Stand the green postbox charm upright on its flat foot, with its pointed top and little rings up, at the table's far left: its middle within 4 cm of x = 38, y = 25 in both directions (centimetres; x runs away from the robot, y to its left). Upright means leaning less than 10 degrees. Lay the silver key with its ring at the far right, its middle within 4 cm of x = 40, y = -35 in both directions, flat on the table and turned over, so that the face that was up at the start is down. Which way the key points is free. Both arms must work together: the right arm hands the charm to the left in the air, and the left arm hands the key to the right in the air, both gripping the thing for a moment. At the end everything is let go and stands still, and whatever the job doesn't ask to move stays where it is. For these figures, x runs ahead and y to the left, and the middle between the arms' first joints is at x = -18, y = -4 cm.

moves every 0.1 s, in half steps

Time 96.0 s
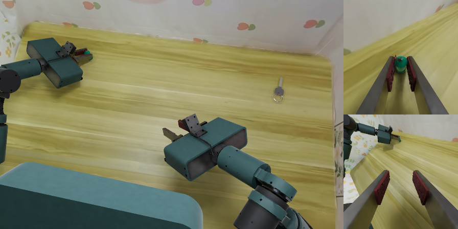C573 R502667293443565550580530553034e571682228 L437708362560557556568500426016e396689252

L500500500
L500500500
hold
L500500498
L500498498
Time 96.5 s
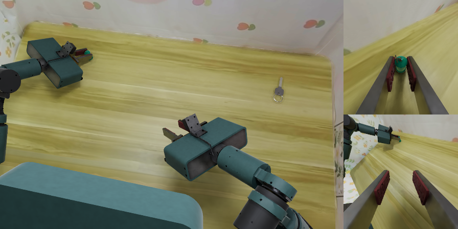C573 R502667293443565550580530553034e571682228 L437708362560558555567500426016e396689252

hold
L500500500500500500524
L500500500500500500524
L500500500500500500516
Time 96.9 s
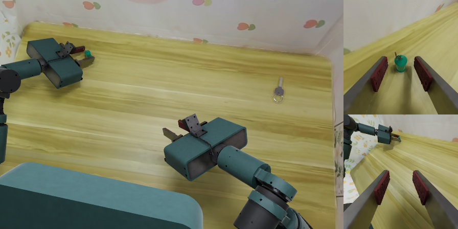C573 R502667293443565550580530553034e571682228 L437708362560558555567500426039e396689252

hold
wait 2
L498492498
L496482496
L493466495
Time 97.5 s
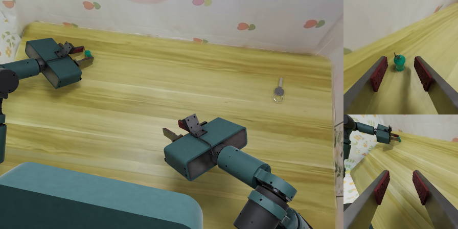C573 R502667293443566550580530553034e571682228 L437706361560558555567500426040e396689252

L491454493
L491450491
L491450491
L493462495
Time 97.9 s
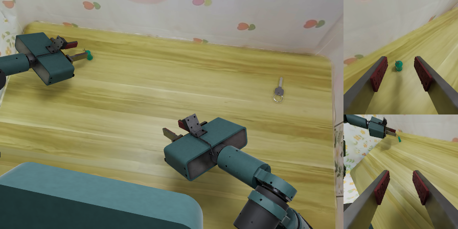C573 R502667293443566550580530553034e571682228 L435696359560558555567499426040e397688254

L496474498
L498490498
hold
hold
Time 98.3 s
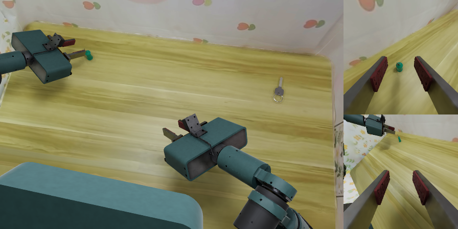C573 R502667293443566550580530553034e571682228 L435693358560558555567500426040e396688255

hold
hold
hold
hold
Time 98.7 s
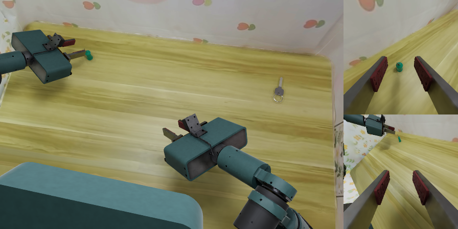C573 R502667293443566550580530553034e571682228 L435693358560558555567500426040e396688255

hold
hold
hold
hold
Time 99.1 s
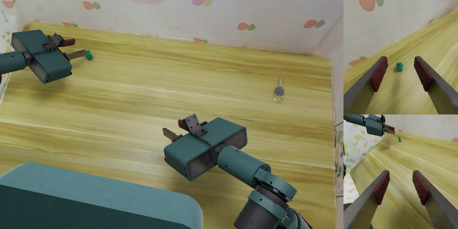C573 R502667293443565550580530553034e571682228 L435693358560558555567500426040e396688255

hold
hold
hold
hold
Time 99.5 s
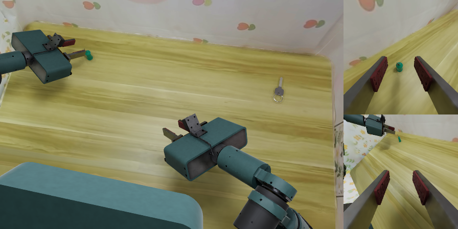C573 R502667293443565550580530553034e571682228 L435693358560558555567500426040e396688255

done
